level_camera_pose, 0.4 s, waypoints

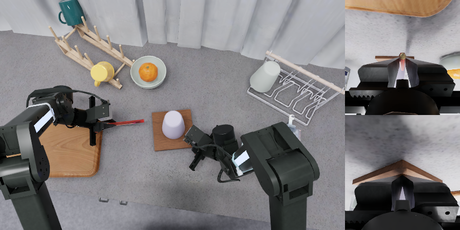R 59 864 225, -59 70 41, -58 -1 -82, 0. L -216 824 283, 70 71 9, -13 0 99, 11. Camera 886, -1 93 36, 100 1 0
R515716306441570541442499418000 L446706321570571509487500599011

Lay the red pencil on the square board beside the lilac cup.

R516718305444573539442499419000 L477708332571570508490499599000
